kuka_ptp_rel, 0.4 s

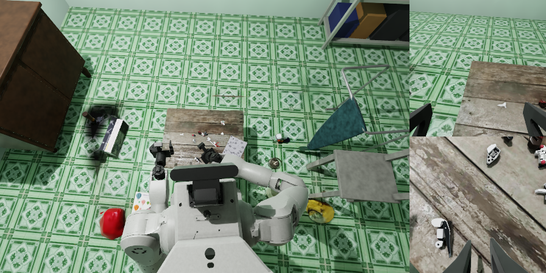R joints -19 -39 68 105 -59 -38 -31, 413 -9 71, 43 34 -84, 60 -80 -1, 19. L joints -30 4 2 -125 4 26 1, 454 238 258, 94 -3 -35, -3 -100 0, 89. Camera 60 -3 1391, 34 -1 -94, -8 -100 -1

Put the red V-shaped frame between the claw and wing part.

R: PTP_REL {A1 -3.75, A2 -5.31, A3 1.65, A4 -0.58, A5 -0.05, A6 1.33, A7 6.45}
R: GRIP(18.5)
L: GRIP(88.9)
